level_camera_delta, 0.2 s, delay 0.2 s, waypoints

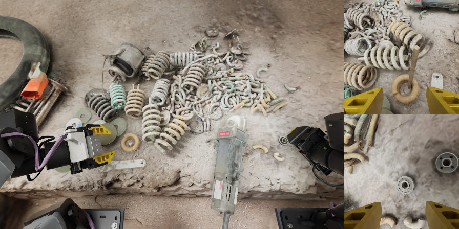R 360 505 165, 7 84 54, 71 34 -61, 43. L -160 458 146, 79 50 37, 26 27 -93, 44. Camera 582, 0 89 45, 100 0 0

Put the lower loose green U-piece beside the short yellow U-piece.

R507495543498449488490 L501500500499500501501
